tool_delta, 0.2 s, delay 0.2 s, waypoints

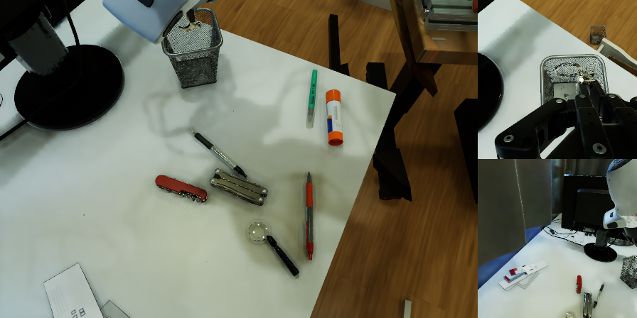R -75 359 447, -10 79 60, 98 -1 18, 11. Camera 544, 0 89 46, 100 0 0

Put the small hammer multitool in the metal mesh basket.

R499498496505500496490
